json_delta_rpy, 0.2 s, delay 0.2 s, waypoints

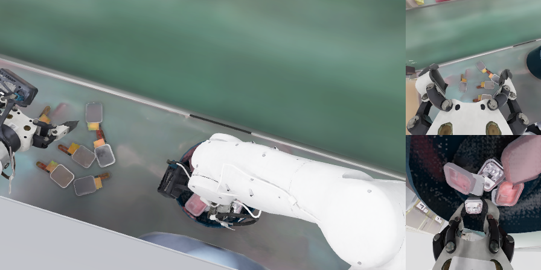R 280 -30 36, -13 -11 -98, 99 -10 -12, 37. L 353 350 151, 78 -22 -59, -26 -96 0, 120. Camera 183 -7 1225, 18 5 -98, 29 -96 0

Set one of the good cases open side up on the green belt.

{"right": {"position": {"x": 1.2, "y": 1.1, "z": 70.2}, "rotation": {"roll": 0.2, "pitch": -0.2, "yaw": 0.2}, "grip": 0.20}}
